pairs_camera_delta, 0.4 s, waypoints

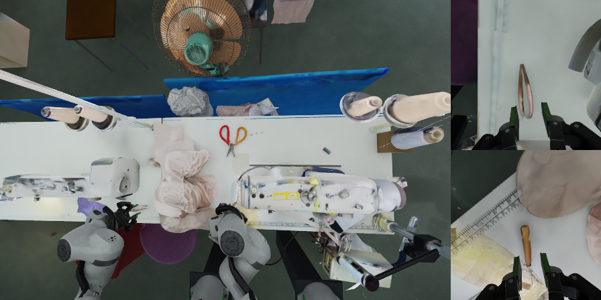R 33 272 852, 4 3 100, -87 -49 5, 31. L -436 295 895, 17 -4 98, -30 -95 2, 36. Camera 902, -10 -5 -99

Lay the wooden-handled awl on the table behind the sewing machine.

R: position x=+3 y=+2 z=+26 rotation rx=+0.5 ry=+0.1 rz=+1.4 grip=+1 | L: position x=+0 y=+0 z=+0 rotation rx=+0.0 ry=+0.0 rz=+0.0 grip=-1
